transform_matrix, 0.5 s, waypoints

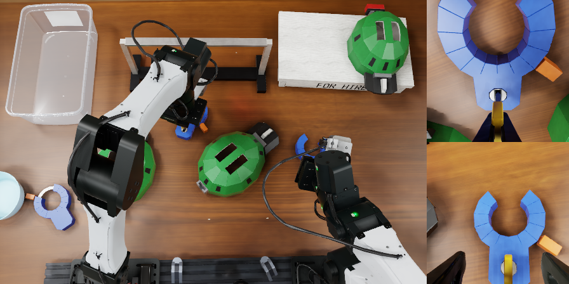R 246 -217 72, 66 -6 -75, -19 -98 -10, 59. L 353 97 61, -8 3 -100, -34 -94 0, 6. Camera 30 32 894, 31 -1 -95, -2 -100 0
right matrix: 0.723 -0.193 0.663 0.246 -0.209 -0.976 -0.057 -0.217 0.658 -0.097 -0.746 0.072; gripper: 0.059
left matrix: 0.936 -0.343 -0.079 0.353 -0.342 -0.939 0.030 0.097 -0.085 -0.001 -0.996 0.061; gripper: 0.006

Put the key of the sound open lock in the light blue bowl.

right matrix: 0.722 -0.198 0.663 0.246 -0.212 -0.975 -0.061 -0.217 0.659 -0.097 -0.746 0.071
left matrix: 0.947 -0.315 -0.062 0.359 -0.315 -0.949 0.018 0.094 -0.064 0.002 -0.998 0.076; gripper: 0.000
